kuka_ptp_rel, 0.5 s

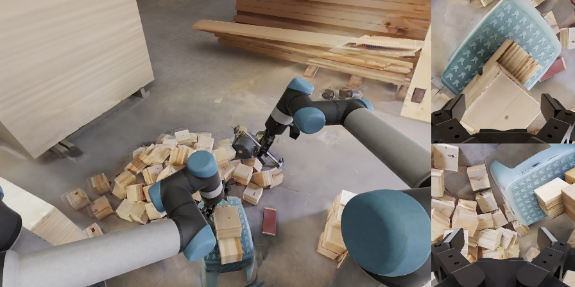R joints -179 -81 92 -99 -69 113, 535 -151 575, -5 36 -93, -92 34 18, 85. L joints -243 -94 119 -125 -90 248, 330 31 491, 7 -14 -99, 74 -65 14, 85. Camera -71 42 1226, 71 -2 -71, -5 -100 -2

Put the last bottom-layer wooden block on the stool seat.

R: GRIP(85.0)
L: PTP_REL {A1 13.10, A2 2.62, A3 3.42, A4 -4.31, A5 -2.81, A6 -11.20}
L: GRIP(85.0)
